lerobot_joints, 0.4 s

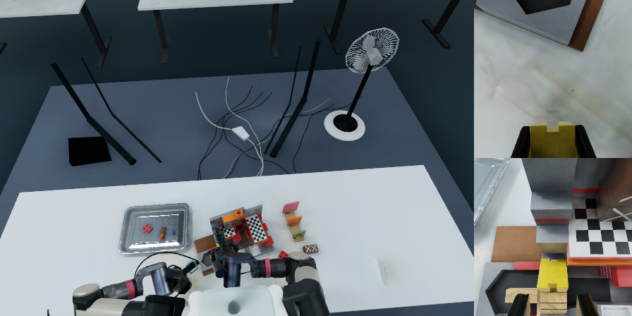R joints -54 -21 67 -113 1 88 -18, 309 46 114, 58 18 -79, 27 -96 -2, 40. L joints -27 77 -56 -129 34 49 71, 199 229 44, 16 -21 -97, -79 -61 0, 32. Camera -96 -14 1426, 57 -3 -82, -8 -100 -2
{"right_j1.pos": -53.7, "right_j2.pos": -21.2, "right_j3.pos": 67.1, "right_j4.pos": -112.8, "right_j5.pos": 1.4, "right_j6.pos": 88.4, "right_j7.pos": -18.4, "right_grip.pos": 83, "left_j1.pos": -26.9, "left_j2.pos": 77.3, "left_j3.pos": -56.2, "left_j4.pos": -129.2, "left_j5.pos": 34.1, "left_j6.pos": 49.2, "left_j7.pos": 70.5, "left_grip.pos": 66}

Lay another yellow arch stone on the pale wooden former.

{"right_j1.pos": -54.7, "right_j2.pos": -21.1, "right_j3.pos": 65.8, "right_j4.pos": -115.7, "right_j5.pos": -0.2, "right_j6.pos": 91.9, "right_j7.pos": -19.3, "right_grip.pos": 81, "left_j1.pos": -27.1, "left_j2.pos": 77.9, "left_j3.pos": -55.8, "left_j4.pos": -130.1, "left_j5.pos": 34.5, "left_j6.pos": 49.6, "left_j7.pos": 70.2, "left_grip.pos": 0}
